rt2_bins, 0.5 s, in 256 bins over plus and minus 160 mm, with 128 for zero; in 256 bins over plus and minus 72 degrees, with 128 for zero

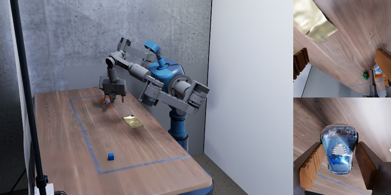R 468 -142 82, 21 30 -93, -82 57 0, 32. L 448 32 132, -19 -33 -92, 87 -50 1, 68. Base. Camera 855 1716 778, -32 -88 -34, -94 34 0

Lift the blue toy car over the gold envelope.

0 97 214 131 128 128 135 255 128 128 128 128 128 128 0 128 128 128
